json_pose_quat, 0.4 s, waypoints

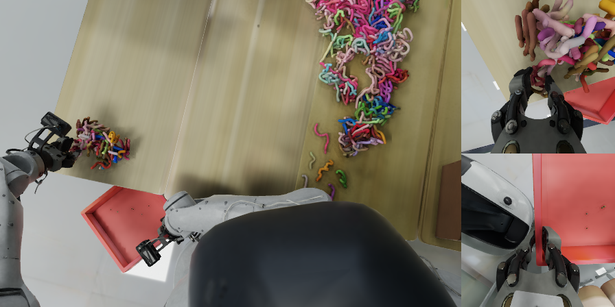R 140 236 -66, -24 36 -90, 84 54 -1, 13. L 419 467 51, 39 -30 -87, -62 -79 0, 22. Camera 197 33 1025, 16 -2 -99, -12 -99 0
{"right": {"position": [0.140, 0.236, -0.066], "rotation": [0.195, -0.471, -0.854, -0.102], "gripper": 0.013}, "left": {"position": [0.419, 0.467, 0.051], "rotation": [0.083, 0.915, -0.315, 0.239], "gripper": 0.022}}

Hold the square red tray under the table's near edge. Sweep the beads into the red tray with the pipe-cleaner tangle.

{"right": {"position": [0.126, 0.198, -0.069], "rotation": [0.211, -0.271, -0.937, -0.059], "gripper": 0.000}, "left": {"position": [0.444, 0.459, 0.037], "rotation": [0.083, 0.913, -0.315, 0.245], "gripper": 0.000}}
